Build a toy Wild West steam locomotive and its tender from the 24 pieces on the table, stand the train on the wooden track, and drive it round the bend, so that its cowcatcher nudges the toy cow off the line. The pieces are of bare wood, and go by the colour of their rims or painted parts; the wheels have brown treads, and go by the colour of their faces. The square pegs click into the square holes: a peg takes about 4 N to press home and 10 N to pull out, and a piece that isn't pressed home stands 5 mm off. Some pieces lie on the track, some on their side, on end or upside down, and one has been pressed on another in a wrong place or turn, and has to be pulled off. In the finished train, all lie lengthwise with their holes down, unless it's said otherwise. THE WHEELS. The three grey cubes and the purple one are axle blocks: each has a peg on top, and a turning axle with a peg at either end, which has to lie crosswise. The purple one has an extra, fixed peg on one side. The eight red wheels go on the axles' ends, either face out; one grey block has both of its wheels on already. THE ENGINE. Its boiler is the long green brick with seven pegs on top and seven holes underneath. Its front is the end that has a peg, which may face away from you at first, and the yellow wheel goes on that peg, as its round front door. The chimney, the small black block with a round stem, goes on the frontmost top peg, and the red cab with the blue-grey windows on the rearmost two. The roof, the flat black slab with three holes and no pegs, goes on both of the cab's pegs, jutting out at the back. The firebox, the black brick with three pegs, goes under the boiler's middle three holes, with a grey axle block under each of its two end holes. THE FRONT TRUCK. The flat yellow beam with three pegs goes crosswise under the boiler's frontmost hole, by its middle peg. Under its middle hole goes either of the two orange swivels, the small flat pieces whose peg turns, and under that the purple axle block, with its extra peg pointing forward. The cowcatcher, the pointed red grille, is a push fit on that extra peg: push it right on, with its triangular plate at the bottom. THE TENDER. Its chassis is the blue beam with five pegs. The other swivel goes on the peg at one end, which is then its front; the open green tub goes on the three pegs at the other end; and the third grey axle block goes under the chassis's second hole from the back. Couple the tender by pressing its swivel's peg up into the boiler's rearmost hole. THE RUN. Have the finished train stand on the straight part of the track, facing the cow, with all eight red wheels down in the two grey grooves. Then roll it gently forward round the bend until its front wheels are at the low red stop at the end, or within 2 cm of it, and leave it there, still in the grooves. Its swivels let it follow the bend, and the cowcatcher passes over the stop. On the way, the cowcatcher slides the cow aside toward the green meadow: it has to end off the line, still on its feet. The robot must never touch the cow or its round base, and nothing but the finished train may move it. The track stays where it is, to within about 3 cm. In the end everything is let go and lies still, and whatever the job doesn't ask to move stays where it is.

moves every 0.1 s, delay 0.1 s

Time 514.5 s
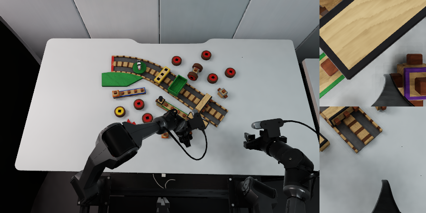C568 R590699299488583555599505514053 L530736306524596511535502406042

L500502499500501501486
L499502498
L499502498
L499502498
L499502498
L499502498
L499502499
L499502499
L500501499
L499501499
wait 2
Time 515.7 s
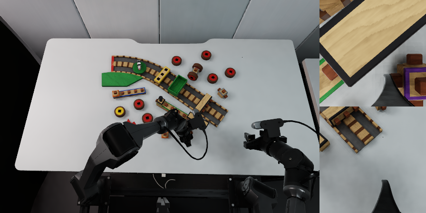C568 R590699299488583555599505514053 L531736306524596512534503406042

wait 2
L499496498499501501490
L499491496
L495489497498509502490
L492487498499517502490
L490489501500529499490
L490490504501536496490
L493494506502530495490
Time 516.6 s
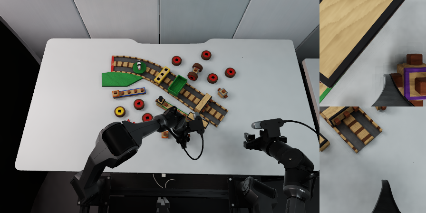C568 R590699299488583555599505514053 L525736304521598502506501400042

L496497506502521495490
L500498506502510496490
L502498506501503497490
L502497505
L502497505
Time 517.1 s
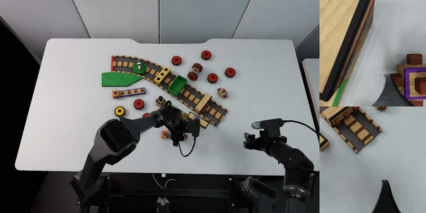C568 R590699299488583555599505514053 L523736305524597499487502401042

L502497505
L502497505
L502497505
L502497505
L502498505
L502498503
